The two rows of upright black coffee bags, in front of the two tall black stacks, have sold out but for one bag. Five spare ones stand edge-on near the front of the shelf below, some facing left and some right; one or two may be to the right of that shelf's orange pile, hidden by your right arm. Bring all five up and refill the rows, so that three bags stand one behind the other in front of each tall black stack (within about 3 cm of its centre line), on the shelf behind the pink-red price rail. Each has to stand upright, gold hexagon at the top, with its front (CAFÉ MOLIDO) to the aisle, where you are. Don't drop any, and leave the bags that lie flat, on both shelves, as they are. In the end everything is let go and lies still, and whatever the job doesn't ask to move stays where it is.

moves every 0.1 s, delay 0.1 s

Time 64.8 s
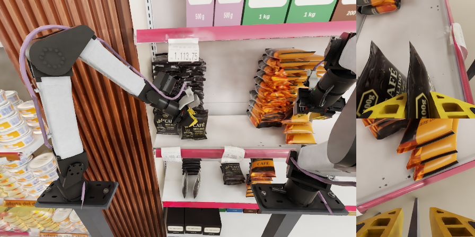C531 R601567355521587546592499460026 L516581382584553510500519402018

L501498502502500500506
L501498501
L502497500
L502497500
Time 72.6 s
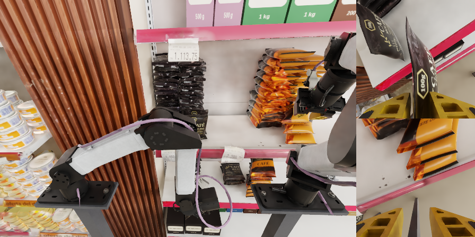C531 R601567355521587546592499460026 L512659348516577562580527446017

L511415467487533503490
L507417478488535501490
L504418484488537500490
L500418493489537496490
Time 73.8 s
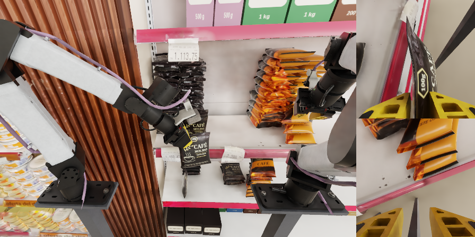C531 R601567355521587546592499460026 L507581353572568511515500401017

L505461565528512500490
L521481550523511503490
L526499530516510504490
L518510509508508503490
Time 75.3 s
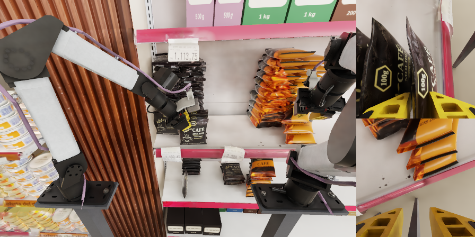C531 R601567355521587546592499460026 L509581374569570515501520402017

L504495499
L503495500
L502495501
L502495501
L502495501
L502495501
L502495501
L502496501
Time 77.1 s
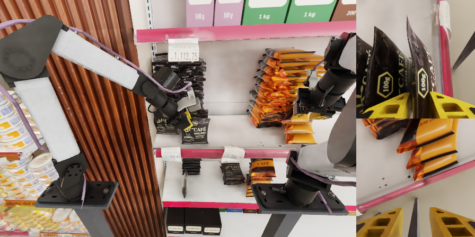C531 R601567355521587546592499460026 L511580374571569515500521402022

L498501498
L498502499
L497502499
L497503499
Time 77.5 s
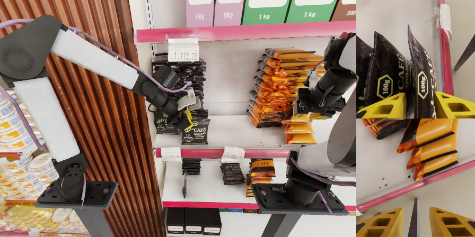C531 R601567355521587546592499460026 L511579374572568515500522402026

L494495500501499499500
L490487500502498498500
L483476500504496495500
L475472500505494494500
L466473504504486492500
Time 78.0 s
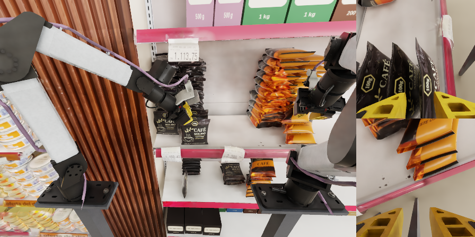C531 R601567355521587546592499460026 L510571374576563519502527404026

L462474507503479490500
L476503488496476495500
L492529469489475499500
L510559460484475505500
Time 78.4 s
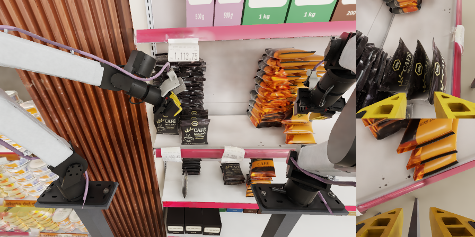C531 R601567355521587546592499460026 L501562371578553534520530407026

L516575463481473509500
L516581477484468511500
L514583484488465511500
L508582488493463509500
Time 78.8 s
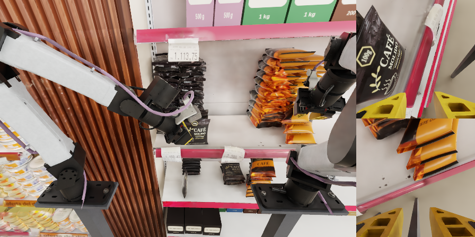C531 R601567355521587546592499460026 L508584354565568534531517406026

L505579491498463507500
L503571498503463502500
L503566503506463499500
L500564508509463495500
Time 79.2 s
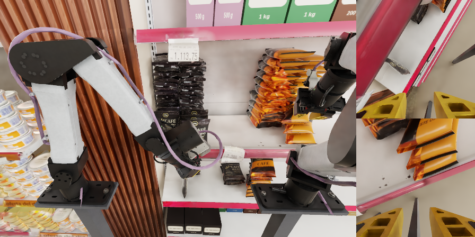C531 R601567355521587546592499460026 L511611347542579545553519417026

L495564511511463493500
L489564515514464490500
L484564519515464488500
L479563527517463484500
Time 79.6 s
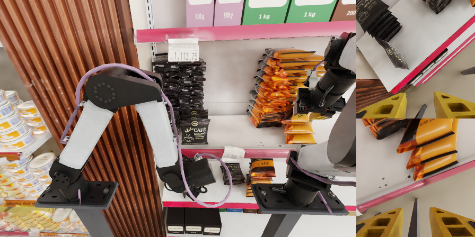C531 R601567355521587546592499460026 L512634348528574561576522439026

L475562533518463482500
L469558533516468487500
L464554530513474493500
L468532524510482497500
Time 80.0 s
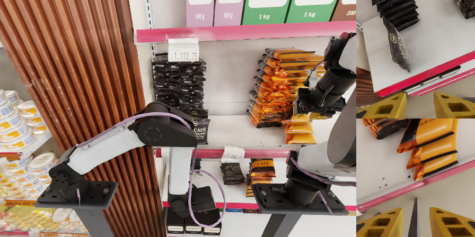C531 R601567355521587546592499460026 L509655354517564575593515466026

L473515517508489500500
L477503511507493502500
L479502508507495504500
L477503507506496505500
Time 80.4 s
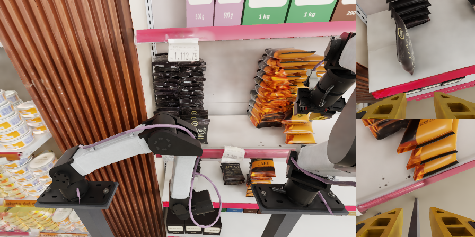C531 R601567355521587546592499460026 L507660358513561578596510476026

L477504507506496506500
L477505505505497506500
L480505504503498506500
L486503502502499505500
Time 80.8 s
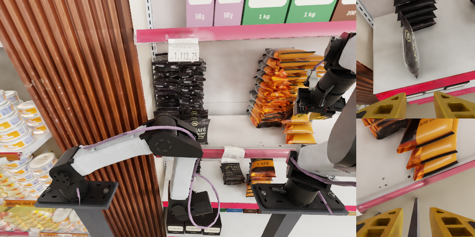C531 R601567355521587546592499460026 L504661359510558581597513479026

L494501502
hold
hold
hold
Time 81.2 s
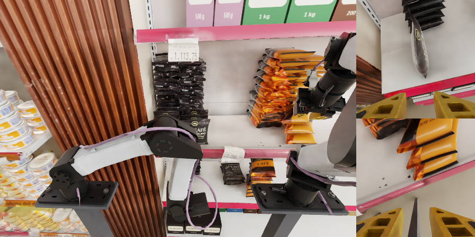C531 R601567355521587546592499460026 L502661360508557582597516480026

hold
L505504510499501502507
L508508521498501504507
L511511534498500504500
L512513539497499503500
L510515540498499504500
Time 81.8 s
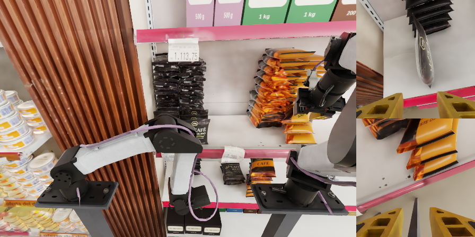C531 R601567355521587546592499460026 L502663368502556582597519484032

L508516539498500505500
L508518533499501504500
L509519528499501503500
L510518519499501501500
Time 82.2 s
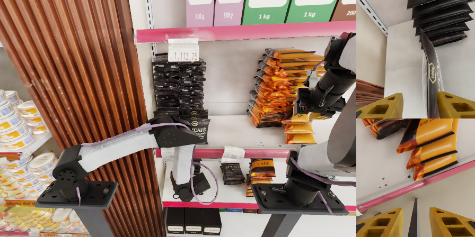C531 R601567355521587546592499460026 L503668382495556583597524490032

L511515514498501499500
L509509507
L507505503498502499500
L506503499498502499500
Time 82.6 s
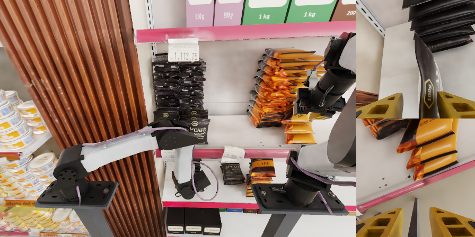C531 R601567355521587546592499460026 L504672387494555583597524492032

L506503498498502499500
L506503498498502499500
L506503498498502499500
L505503498498502499500
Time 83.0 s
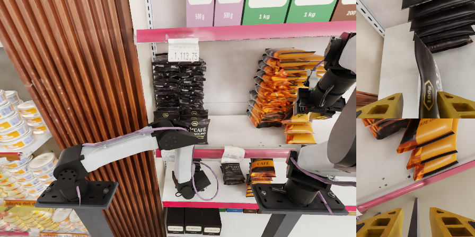C531 R601567355521587546592499460026 L504673387494555583597524491032

L504502498
L503501499
L503500499
L503499500
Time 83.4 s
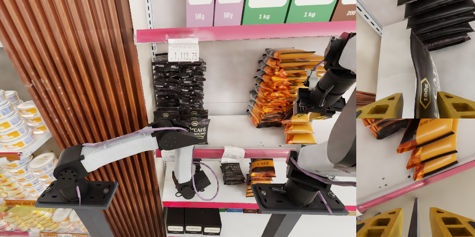C531 R601567355521587546592499460026 L505673386495557582597524490032

L502499500
L502499500
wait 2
L501499501500500499467
L500499501500500499467
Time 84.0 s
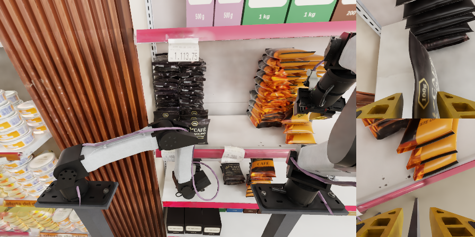C531 R601567355521587546592499460026 L505673386495557582597523489025

L497495495500499499482
L494491490500497499483
L491488480500497499483
L491484471500497500483
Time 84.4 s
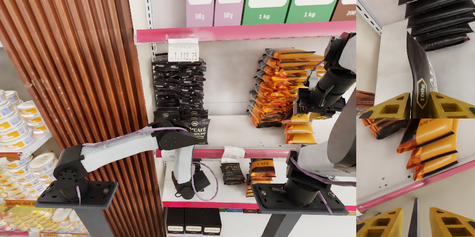C531 R601567355521587546592499460026 L504673385495557582597522490017

L494478455498499499490
L497471445497501498490
L497462432493507500490
L500454428491511501490
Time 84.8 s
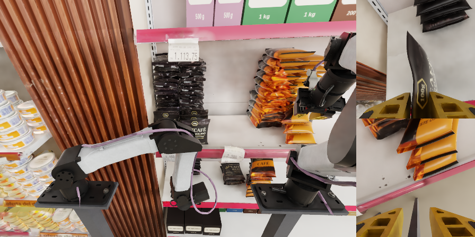C531 R601567355521587546592499460026 L499670370496560580596526486017

L503441434488516505490
L506433440486520508490
L506428454485522509490
L504429464484524510490
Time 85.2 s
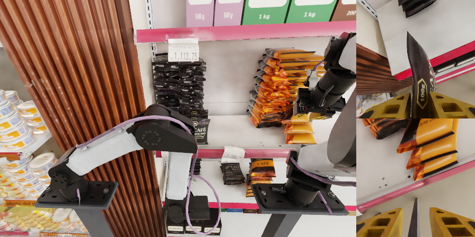C531 R601567355521587546592499460026 L500653347509569572589527463017

L500432474483526511490
L497435479483529511490
L494437484484531509490
L492438490485532507490
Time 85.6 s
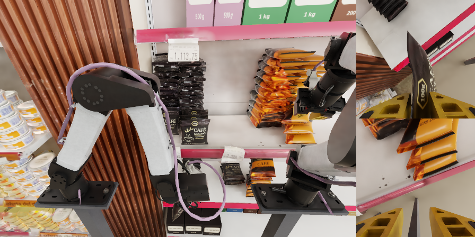C531 R601567355521587546592499460026 L502630339521581555575522438017

L490439496486533503490
L488440499487534500490
L485439502489534495490
L483438502491535491490
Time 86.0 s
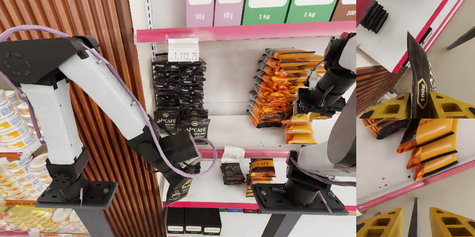C531 R601567355521587546592499460026 L500609339536586535555511417017

L479436505494534486490
L477433506497534481490
L473434510502530477490
L472434511506527475490
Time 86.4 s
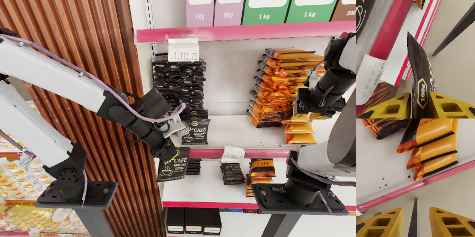C531 R601567355521587546592499460026 L493587346557579521534500406017

L472442514513523476490
L473447516518520477490
L475454524526518480490
L476457531532515482490
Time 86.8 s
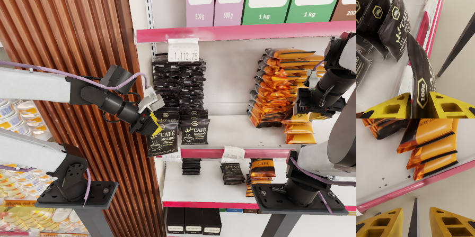C531 R601567355521587546592499460026 L481570357575562523524506403017

L483480541529512490490
L490499550526509496490
L508514537514510500490
L520523522505510502490
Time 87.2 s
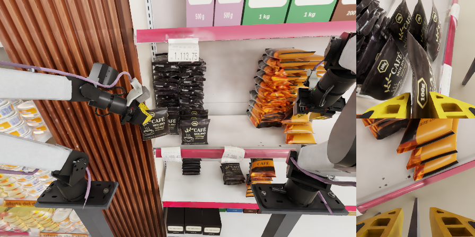C531 R601567355521587546592499460026 L473570372579553532523523405017

L525513505503511500490
L525501501505510498490
L520495502505508497490
L516494502503506497490
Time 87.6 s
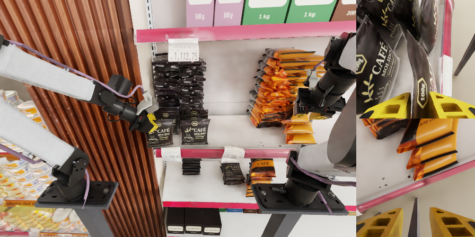C531 R601567355521587546592499460026 L478580374578559522513519403017

L511494501502504497490
L507494499501503498490
L505494498501503498490
L505493498501502498490
